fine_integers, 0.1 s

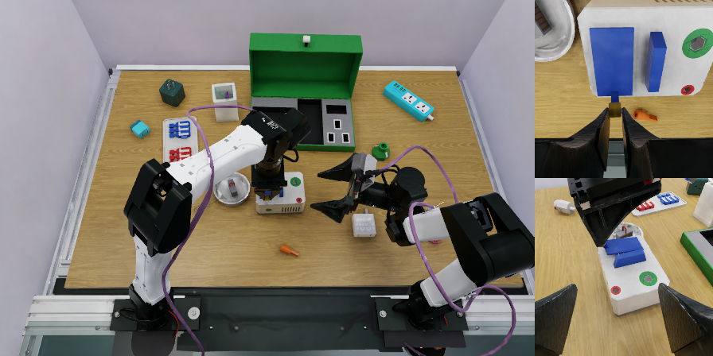R 259 -73 134, 25 97 1, 97 -25 0, 82. L 264 49 103, 18 2 -98, 4 -100 -2, 12. Camera -172 50 947, 49 0 -87, 0 -100 0
25896,-7273,13422,-13810,-10707,-13958,8152,26365,4942,10338,-31070,-621,-2881,1161

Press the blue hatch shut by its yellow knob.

25901,-7276,13424,-13819,-10687,-13946,8242,25973,5068,8987,-31260,-652,-2720,0
